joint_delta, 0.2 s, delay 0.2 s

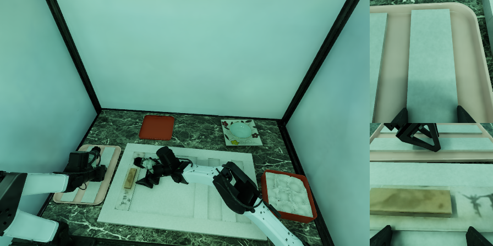R joints 58 152 112 9 -30 -18, 305 199 23, 0 89 -46, 100 -1 0, 80. L joints -1 83 22 12 -1 0, 315 397 20, 64 1 -76, 0 -100 0, 53. Camera -111 -31 817, 69 5 -72, 8 -100 1

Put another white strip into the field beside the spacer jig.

R495448459512499496499 L500459499503500500495
